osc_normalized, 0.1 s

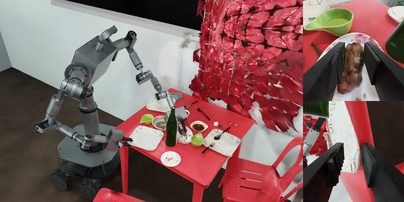R 310 -293 29, 61 63 -48, -32 -36 -88, 27. L 622 -84 46, 58 -58 -57, -71 -70 -2, 28. Camera 893 -1480 1259, -28 78 -56, 94 34 0

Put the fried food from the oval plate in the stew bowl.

[0.000, 0.000, 0.000, 0.000, 0.000, 0.000, 0.28, -0.046, 0.087, 0.065, -0.013, 0.003, -0.013, 0.27]
